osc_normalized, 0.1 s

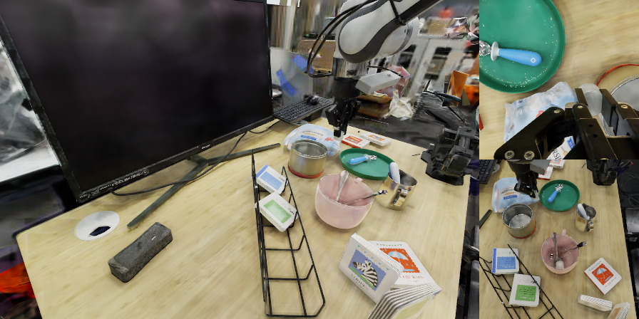R 585 -184 141, -10 -5 -99, 25 96 -7, 20. Camera 372 522 439, 57 -63 -53, -73 -68 3

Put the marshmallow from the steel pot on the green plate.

[-0.062, -0.070, -0.014, 0.001, -0.001, -0.039, 0.53]
